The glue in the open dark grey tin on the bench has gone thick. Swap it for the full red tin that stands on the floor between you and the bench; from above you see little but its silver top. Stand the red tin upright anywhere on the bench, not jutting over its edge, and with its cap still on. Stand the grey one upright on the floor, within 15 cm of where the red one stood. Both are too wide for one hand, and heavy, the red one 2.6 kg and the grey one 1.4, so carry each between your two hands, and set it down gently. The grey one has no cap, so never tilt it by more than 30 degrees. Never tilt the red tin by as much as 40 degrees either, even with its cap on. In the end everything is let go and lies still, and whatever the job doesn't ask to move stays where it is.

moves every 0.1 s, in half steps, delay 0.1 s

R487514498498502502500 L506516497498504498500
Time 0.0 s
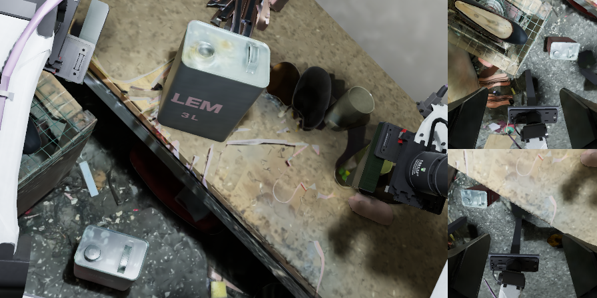C557 R626642318508587548599500484087 L494645342509588546599499483087

R475530494497506505500 L513530494496506499500
R453552490496510509500 L524554485493512497500
R437556487498516509500 L533562480497518496500
R426560485502522510500 L542572476501522494500
R423568488504528511500 L549576479502526491500
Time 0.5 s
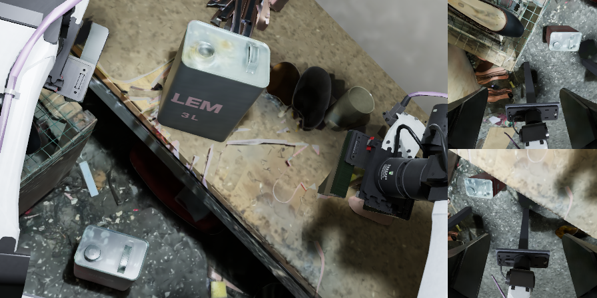C557 R618654316503592539598504483087 L497657339510592538598498479087

R423578490504532513500 L554582484502528489500
R424582494504536513500 L555586488504530487500
R426584497506538513500 L553588488504528487500
R429584499508540513500 L553586488505528485500
R431586500511542514500 L553584490507528484500
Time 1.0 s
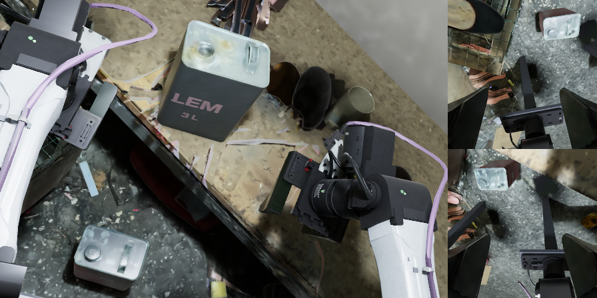C557 R600678310500595531594510468087 L505681332519594528593492464087

R432588504513542514500 L553586490509530484500
R434590508515544516500 L553586490509530484500
R437592510517546515500 L553586490509530484500
R439594513519548515500 L552586493511528482500
R440594517521548514500 L550590493511528482500
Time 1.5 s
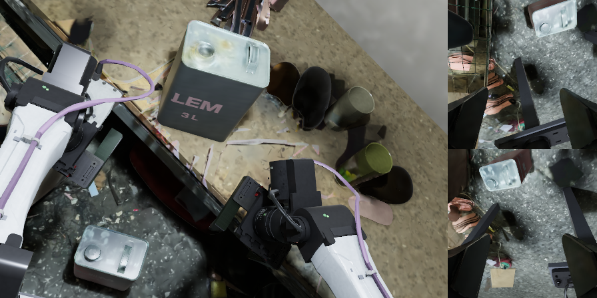C557 R588699305500596528587514452087 L512700327526594523587487452087

R445596522523550516500 L548594493509528482500
R447602524521550516500 L548596495509528482500
R454602527521550514500 L546594496509528482500
R455598531523548516500 L546588498511526482500
R460588538525546516500 L545580500511526482500
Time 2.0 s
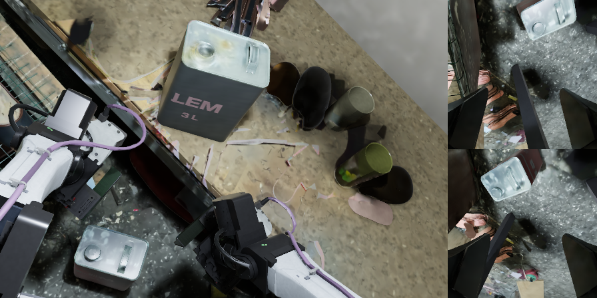C557 R578726300503595531571520433087 L518724321535592518578482439087

R462582539525546516500 L543574502511524482500
R466576545525542516500 L539570501511524482500
R467574545525540516500 L536570499511524482500
R473574543525538516500 L536570497511524484500
R475574543523536516500 L536570497511524484500
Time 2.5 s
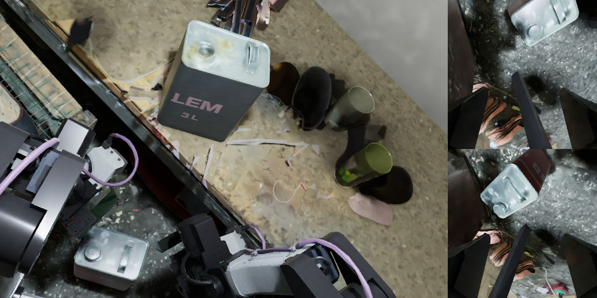C557 R575747300506594534555525420087 L522741318541590515569480431087

R480576546524534518500 L536570497513522481500
R480576548524532518500 L536570497513522481500
R480578557524530518500 L536574497515524481500
R478580567524528520500 L538578499515524481500
R482572566522524520500 L536572499515524481500
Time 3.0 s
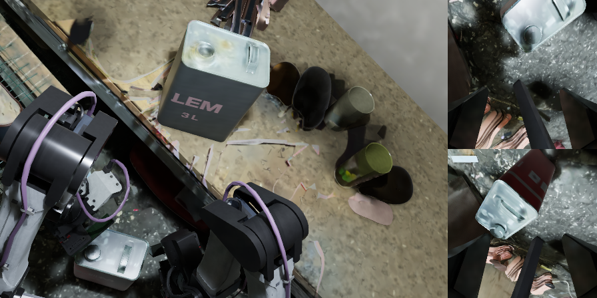C557 R575765301508593536541530414087 L524757314545588512562478424087

R490564559517520517500 L535564504515522481500
R495546550513516516500 L535546516517518481500
R495536540508510513500 L534534520517516481500
R496520523504506509500 L530514517513514483500
R496510513501504508500 L524504510508510486500
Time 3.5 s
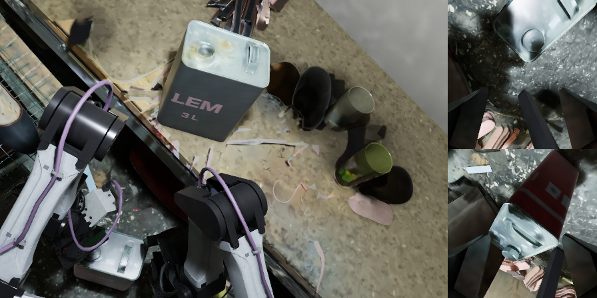C557 R573777310504590543530540413087 L527770313550586512554480418087

R499504504 L521496504504508489500
R500506500 L518498497501508492500
R502506498 L515500491497508492500
R501508496 L512500490497508492500
R502506498 L510502490495506495500
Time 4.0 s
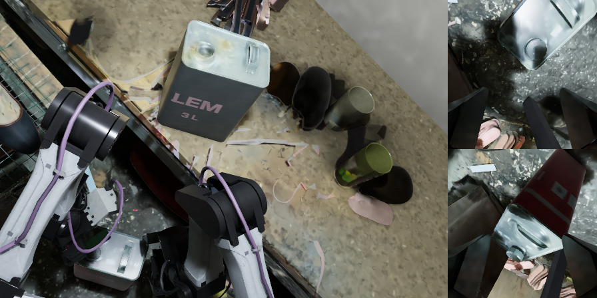C557 R573777311502590544528542414087 L529770315553583515552482416087

R502504500 L506502489495504497500
L502502491
L499502492
L497502494
L497502494
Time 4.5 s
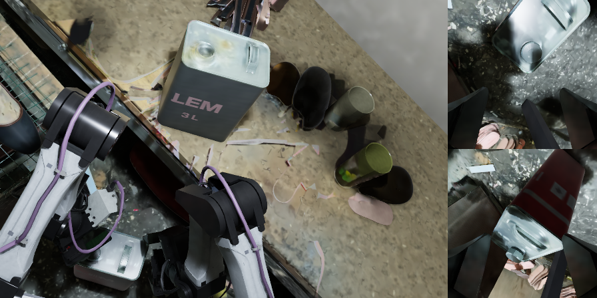C557 R573778311502590543528541413087 L530770314556582512549480415087

L497502496
L497502496
L497502496
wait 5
R502508502498498500500 L500510498500502500500
R503516506496496503500 L501522496
R506532511493494507500 L505542495504508497500
R507542515492490512500 L512556498507512495500
R505548515490486514500 L520562507513516492500
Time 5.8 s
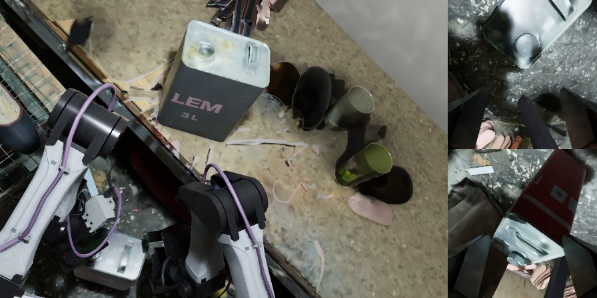C557 R574782313500591541525540412087 L529776310554584507549476416087

R499550514491482518500 L525562514518516489500
R494550511491478518500 L528560519522518486500
R491554504491476520500 L526562518521518484500
R489556496487472521500 L526564520523518484500
R488556488484470521500 L528566521525518483500
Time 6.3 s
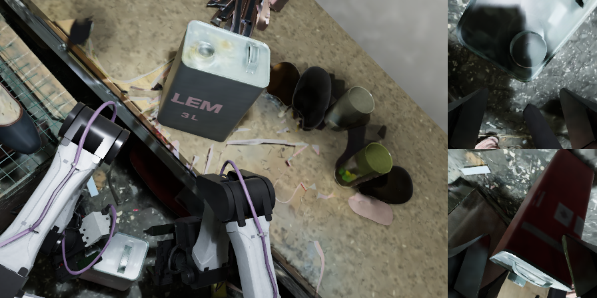C557 R576794319487592538524540411087 L530794308557582505539478411087

R487542482481468518500 L528554521523516484500
R485530474479468516500 L526542522522514486500
R486516470480470514500 L525524526520512486500
R488512468482476511500 L523514524518510489500
R495508462485482507487 L516502521514508489487
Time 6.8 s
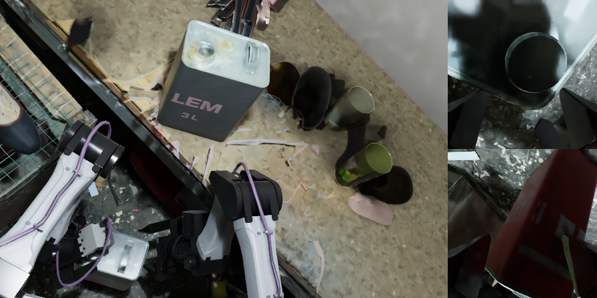C557 R574800321474592529531536412087 L533805308561579506532482407087

R497506464489486504487 L512494520511506492487
R500504465490488502480 L508492523511504492481
R502504469492490501488 L507492525509502492488
R500502465494492501490 L510492533509502492490
R495502460494492503500 L511490537507500495500
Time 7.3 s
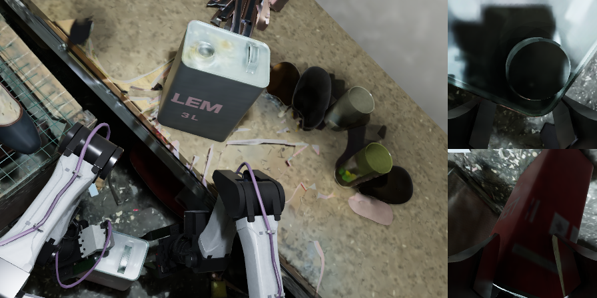C557 R574801319472592526533535412062 L533805309563577507530484406062

R481498463495490507500 L524486530506502491500
R468496461492488512500 L534478530510504486500
R450486471494484521500 L557464534514508475500
R431474476496478531500 L575450543520512466500
R411458482500472543494 L587436553525514459495
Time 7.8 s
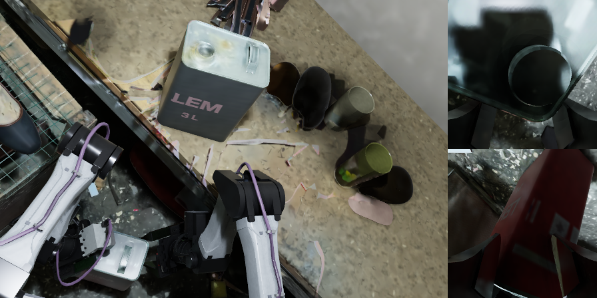C557 R574801319472592526533535412061 L536804309566575505527483405061

R392442485501468553494 L597424564528516452495
R386438466496464558493 L610408592543520445495
R381434449489462563504 L624392620556522439506
R381438428483464564490 L624384636564524439500
R381440408475466565490 L625376652572526438500
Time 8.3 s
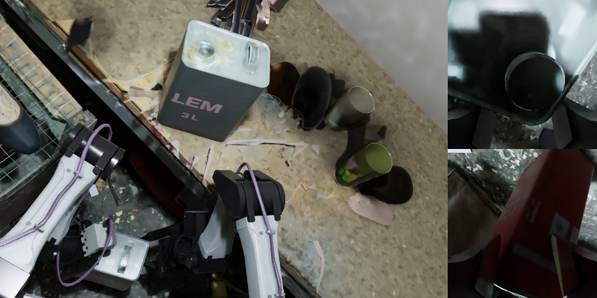C557 R574801319472592526533535412061 L536804309566575505528481406059

R383440404474472568490 L626378656572532440500
R381440396472478570490 L627378662575540442500
R379436404478482571495 L625384652567548443500
R375434419487484572500 L624392642559552446500
R372428434495486572500 L625398630551554446500
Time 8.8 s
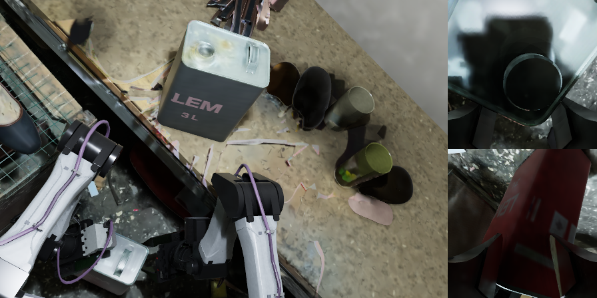C557 R574801314470592525524533409057 L536804310566575502520485403059

R371422450501488573500 L623404618545556445500
R368416465509488574500 L625408605539556446500
R364408480516486574500 L623412595535554445500
R361402497522484573507 L624416587531552446500
R500500500500500500500 L500500500500500500500
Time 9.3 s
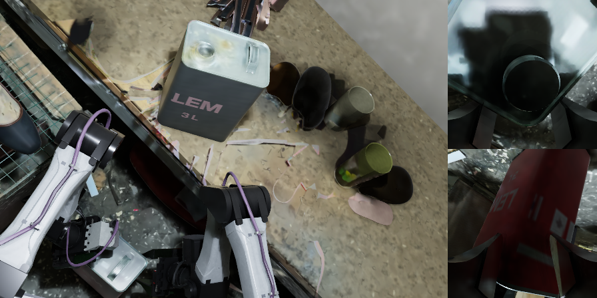C557 R574801308470591529505532405057 L537803314564576488498487401058

R500500500500500500500 L500500500500500500500
R498496502500492502500 L504496501
R492494503500492502500 L508496509
R492494503500492502500 L507496507
R492494503500492502500 L507496507
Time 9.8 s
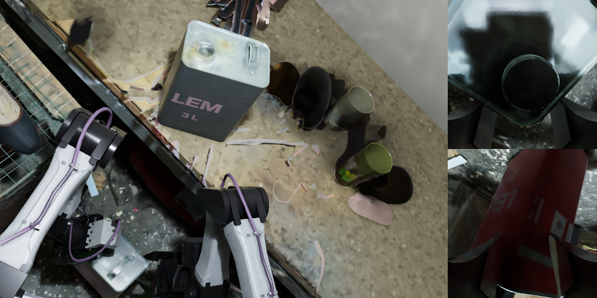C557 R574801307470591530503532405055 L537803314564576488497487401058

R491492504501492504518 L505498503503496493516
R491492504499492504518 L503498504502494491516
R490490502497492507518 L500502502505484485517
R492490501494494509507 L498504498505476481507
R491488504492496510500 L496506499506466477500
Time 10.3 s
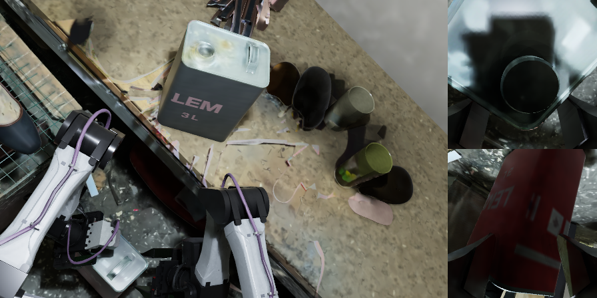C557 R573802305467591526505529405078 L537805314567573492501489401079

R489488506492498512500 L498502502507462472500
R487486506492498512496 L508496511509464472496
R487486504492498512500 L512490520513466471500
R490486502494496509488 L516482530512476477488
R489488498495496507490 L513480536511484484490
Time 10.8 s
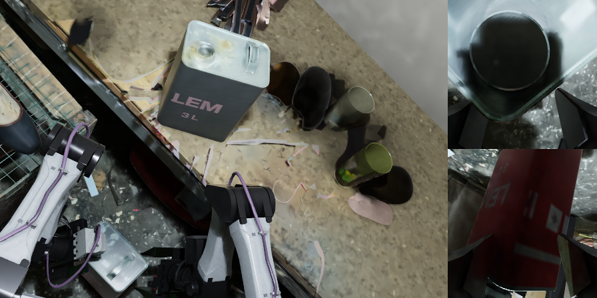C557 R573801306463590522504525403072 L535808309575566506519487403072

R488490488497496507488 L516478546510490488489
R484492479497496505494 L516480546510494490494
R478492469495496505500 L523482549509496492500
R473492462495496505500 L528480552509498492500
R467490465495496507500 L530478543508500490500
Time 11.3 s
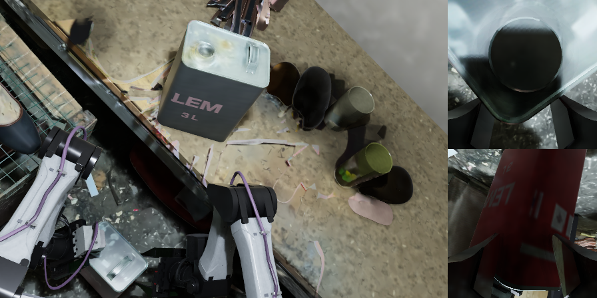C557 R573801307462590523503526404063 L536808312577564509522488403061

R464488472498494511500 L533474535506502489500
R460478495501492518500 L535466516505506483500
R456470514506488523500 L539460501504510477500
R443456533514484532500 L546450485502516469500
R430440551520480541500 L553440470499522462500
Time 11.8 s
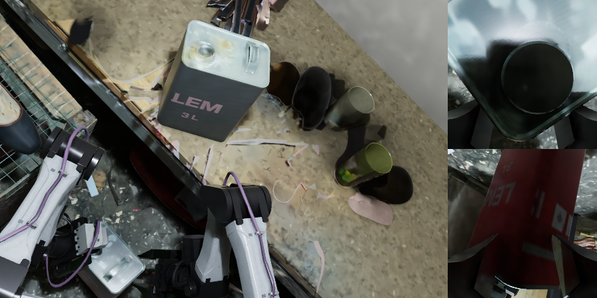C557 R571801306463590523503526403062 L538808313577563510523487404061

R419428556525476546494 L562430462498528454500
R406414564530474551494 L569420455495534448500
R395400572537470558493 L577410451495538442493
R385384580540468564490 L584400448496544436493
R377370585545464569490 L589390453500546431492
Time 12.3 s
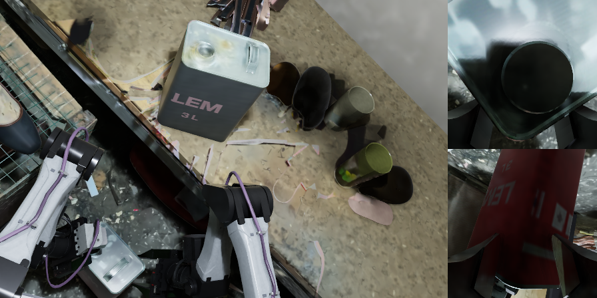C557 R571801306461590522504525403062 L538808313577563510523487404061

R370356591551462576490 L596382456503548426490
R363342596554458582490 L601372461506552422490
R358328599559456587490 L605362464510556419490
R358328599558456585490 L605362464508556419490
R358328599558456585490 L605364464508556419490
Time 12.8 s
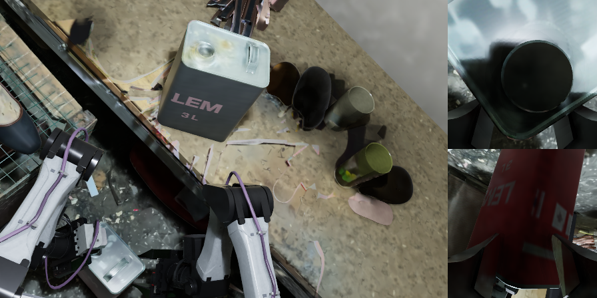C557 R571801305461590521504525403062 L537808313577563511524487404060

R360328601558456585490 L605364464508556419490
R360328601560456585490 L606364466508556419490
R360328601560456585490 L606364466508556419490
R360328603560456585490 L606364466508556419490
R360328603560456585490 L606364466508556419490
R360328603560456585490 L606364466508556419490
R360328603560456585490 L606364466508556419490
R358332599560456585490 L606362468508556419490
R357334597560456585490 L606360470508556419490
R357336595560456585490 L609356472508556419490
R356338593560456585490 L609354474508556419490
R356340593560458585490 L609352476508556419490
R354342592560458585490 L610350480510556419490
R354344590560458585490 L613348483510556419490
R354346590560458585490 L613346485510556419490
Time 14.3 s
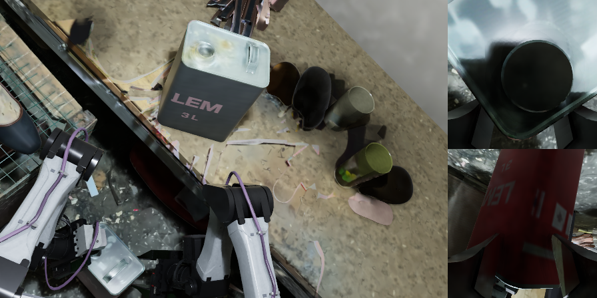C557 R571801305461590521504524403062 L537808312577563510524487404060

R353348588560458585490 L616344489509556417490
R355350587562458584490 L617342493509556417490
R355352587562458584490 L619340496509556417490
R355354585562460582490 L620338498509556417490
R500500500500500500490 L500500500500500500490
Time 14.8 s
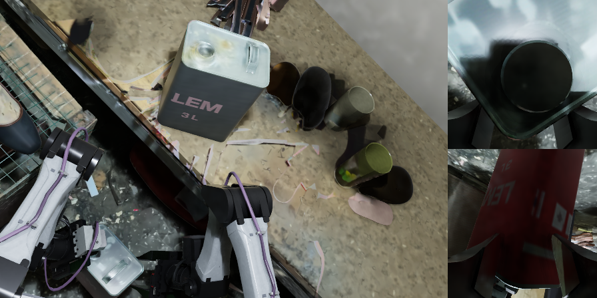C557 R570801304460589521504524403062 L537807312576564510523488404059

hold
R494496503 L504494501
R492492510505498505492 L506492501497500494495
R492492510505498505493 L506490499495500493500
R490492510505498505494 L506490499495500493500
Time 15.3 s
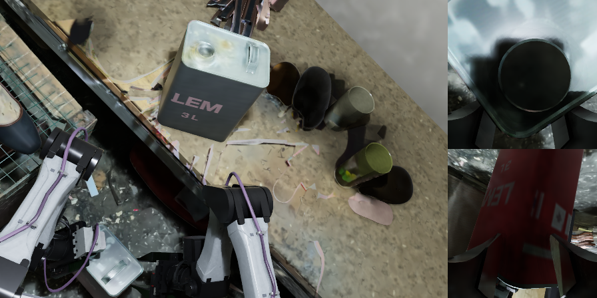C557 R571801304460589520504524403057 L536808312576565511522490403055

R490492510505496505495 L508490499495500493506
R490492510505496505495 L510490498497500492500
R478484512509496506500 L515482495494504487500
R468476516512496510506 L521474490492506481500
R458466528517494517500 L531466482491512473500
R446454540522490522500 L542456476488516468500
R436442550528488529504 L555446468487522460500
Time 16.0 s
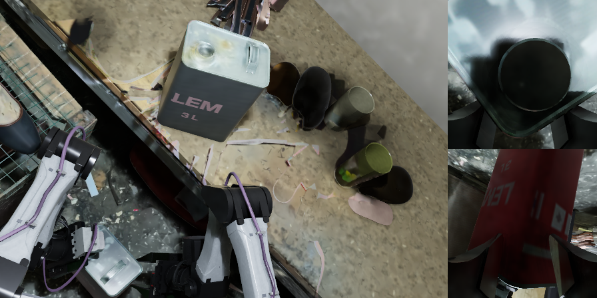C557 R570801304460589520504524403055 L535808312576565511522490403054

R424430563533484537500 L566434460485526452500
R412414573540480543490 L573422454484532444505
R399400581546478551504 L582412450482536436500
R390382585549474558490 L590400449483540430500
R379366593557470565493 L596388448484544424500
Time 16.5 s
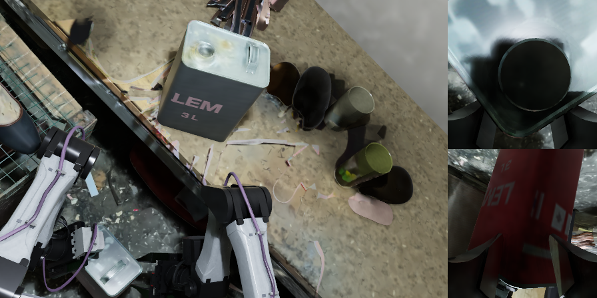C557 R570801304460589521504524403055 L535808312576565510522490403054

R373356596560468570493 L601382451487546419500
R370346601562466574493 L604374455489548417500
R366338602565464578490 L606370456490550414500
R361328605567462579490 L608364458492552410500
R359322605568460583490 L611360459494552410500
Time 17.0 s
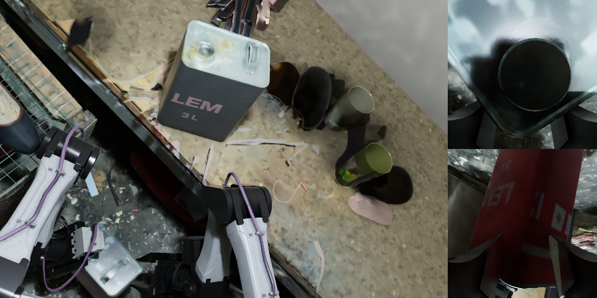C557 R570801304460589521504524403055 L535808312576565510522490403054

R357316607570458585490 L613356461495554407500
R357312607570458585490 L613352461495554405500
R357306607571458587490 L615346463497556405500
R359302605571458587490 L615340463497556405500
R359298605572458584490 L615334463497556407500
R359292607575456586490 L615328463499556407500
R360288611575456586490 L616322465499556407500
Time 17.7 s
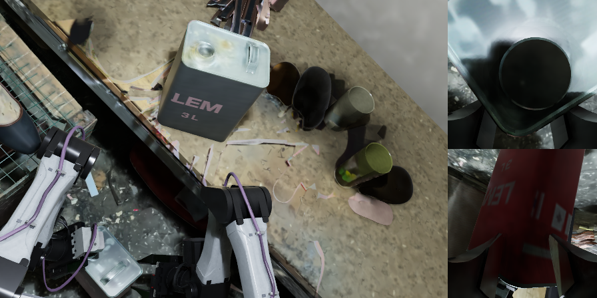C557 R571800302460589520502523403055 L536807311577563509521487403054

R358288615577454586490 L616320467502556408500
R357286618577454588490 L616318469502556408500
R358286622579454587490 L617314471503556408500
R358282624579454587504 L619310472503558408500
R358286626581454587500 L617310474506558409500
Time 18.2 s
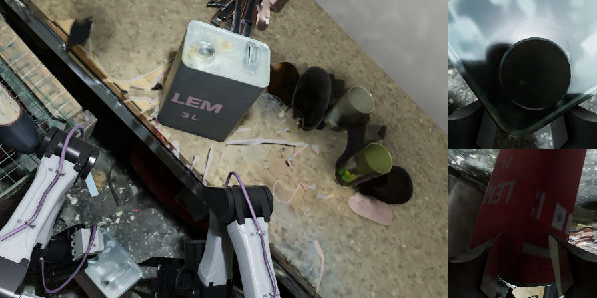C557 R571798300460590519502521402055 L536806309578562507520485403054

R359290627581454587490 L618314476506558409500
R357294630581454587490 L616318479506558409500
R357296630581454587504 L616318479506558409500
R357296630581454587500 L616318479506558411500
R357296630581454589490 L616320479506556409500
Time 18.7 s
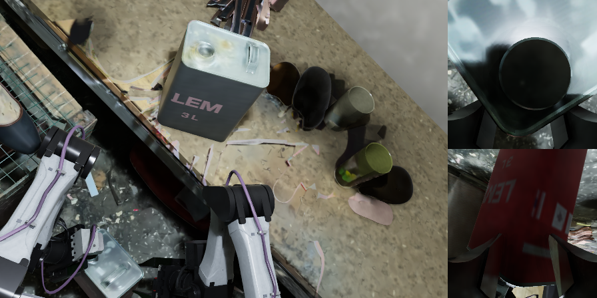C557 R571797300460590519502521402055 L536805308579562507520484403054

R357296630581454589490 L616318479506558409500
R357296630581454587504 L616320479506556409500
R359294627581456587500 L618316478506558409500
R359290627581456587490 L618314478506558409500
R361288627581456587490 L620308476506558411500
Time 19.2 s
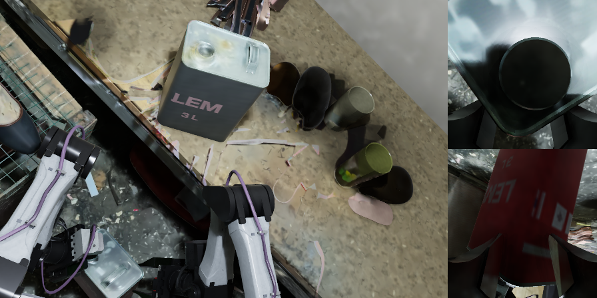C557 R571796300460590519502521402055 L536805308579561507520484403054

R363284627581456587504 L620306478506558411500
R365282626581456587500 L620302478506560411500
R366280624581458587490 L622300478508560411500
R366282624581458587490 L622298478508560411500
R366284624581458587504 L622300478509560413500
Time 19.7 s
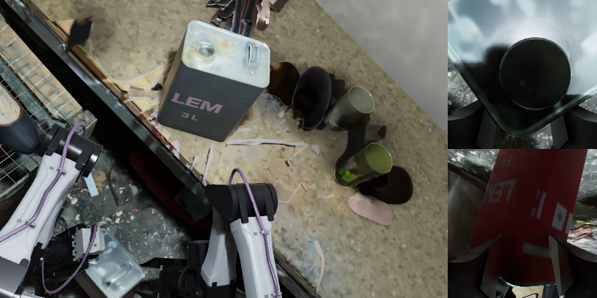C557 R571794299460590518501521402055 L537803308579561506519484403054

R366286626583458587500 L620302476509560413500
R366288626583458587490 L620304476509558413500
R365292626581456587490 L618308476507558413500
R365296626581456587504 L618312476507558413500
R363298627581456587500 L616314477507558413500
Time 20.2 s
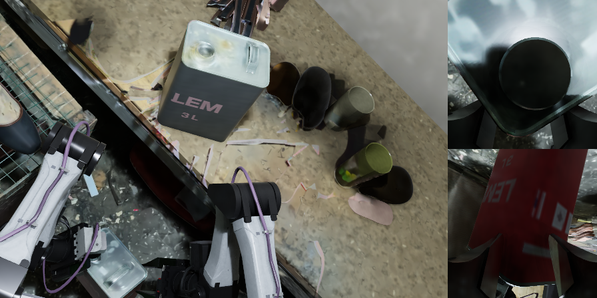C557 R572791299460590519500521402055 L538801308580560505518484403054

R363300627581456587500 L617314474507558413500
R363300627581456587490 L615314475507558413500
R363300627581456587490 L615314475507558413500
R363300627581456587504 L615314475507558413500
R363300627581456587500 L615314475507558413500
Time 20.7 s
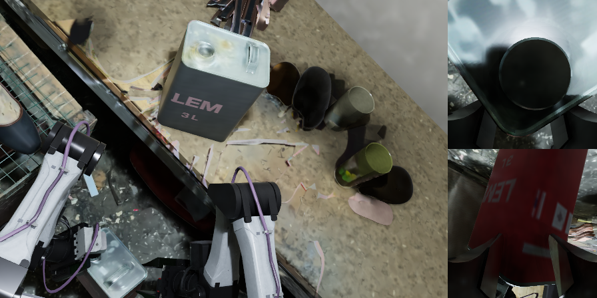C557 R572791299460590519500521402055 L538801308580560505518484403054

R364296624581456587490 L617312474507558413500
R364294624581456587490 L617308474507558413500
R366290622581458587504 L619304472507560413500
R368286622581458587500 L619300472507560413500
R370284621581458587490 L619298472507560413500
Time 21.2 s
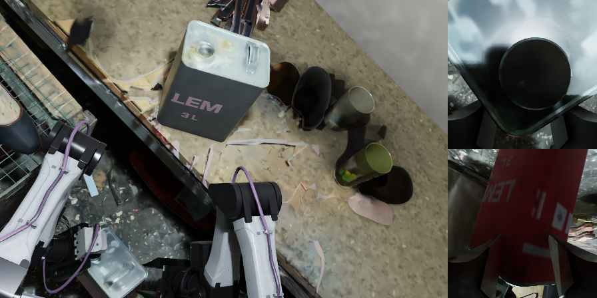C557 R572790299460590519500521402055 L538800308580560505518484403054

R370284621583458587490 L619296472507560415500
R370284621583460587504 L619296472507560415500
R372286621583460585500 L617300473507560413500
R374292621580460583500 L621312472503560408500
R375292618580460583500 L622314468503560408500
